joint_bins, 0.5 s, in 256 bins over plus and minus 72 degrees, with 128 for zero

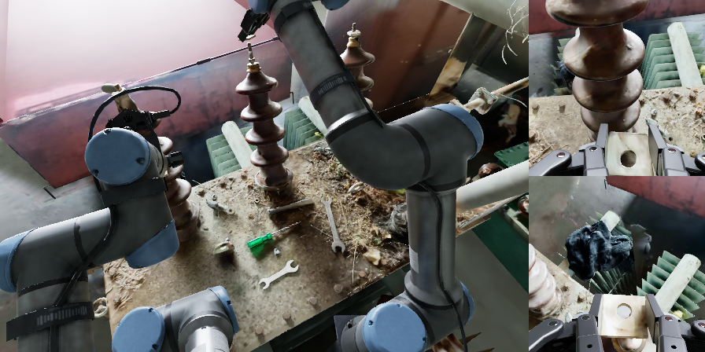R joints -65 -121 -33 -89 117 -28, 695 41 541, 16 58 -80, 87 -46 -16, 39. L joints -71 -39 -126 -65 91 -1, 324 251 403, 60 22 -77, 34 -94 0, 36. Camera -112 -13 903, 63 1 -78, -1 -100 -2

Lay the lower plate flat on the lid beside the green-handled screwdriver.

147 173 53 179 108 148 0 128 128 128 128 128 128 0
